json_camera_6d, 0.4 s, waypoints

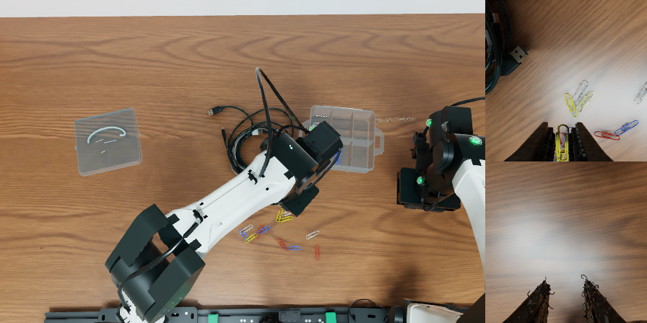R 332 77 795, 3 35 94, 99 12 -8, 17. L 90 68 828, 9 27 96, 73 63 -25, 7. Camera 897, -3 -34 -94
{"right": {"position": [0.332, 0.077, 0.795], "rotation": [0.142, -0.928, 0.344, 0.989, 0.122, -0.080], "gripper": 0.017}, "left": {"position": [0.090, 0.068, 0.828], "rotation": [0.673, -0.726, 0.142, 0.734, 0.631, -0.252], "gripper": 0.007}}

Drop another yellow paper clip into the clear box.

{"right": {"position": [0.332, 0.077, 0.795], "rotation": [0.142, -0.928, 0.345, 0.989, 0.121, -0.080], "gripper": 0.018}, "left": {"position": [0.145, -0.010, 0.861], "rotation": [0.351, -0.919, 0.181, 0.935, 0.332, -0.125], "gripper": 0.000}}
